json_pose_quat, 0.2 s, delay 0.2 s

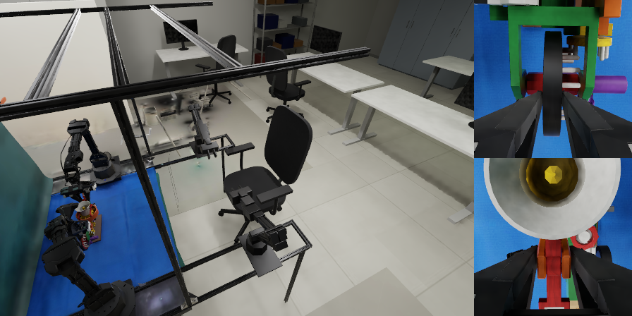R 60 -67 195, 1 25 -97, 100 -4 0, 22. L 98 118 149, 0 -26 -97, -100 3 0, 14. Camera -346 1033 1182, -32 -70 -63, -91 42 0
{"right": {"position": [0.060, -0.067, 0.195], "rotation": [0.088, -0.714, -0.688, -0.094], "gripper": 0.022}, "left": {"position": [0.098, 0.118, 0.149], "rotation": [0.091, 0.690, -0.713, 0.091], "gripper": 0.014}}

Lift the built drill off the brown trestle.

{"right": {"position": [0.059, -0.069, 0.199], "rotation": [0.089, -0.715, -0.687, -0.094], "gripper": 0.000}, "left": {"position": [0.098, 0.120, 0.153], "rotation": [0.088, 0.690, -0.713, 0.088], "gripper": 0.000}}
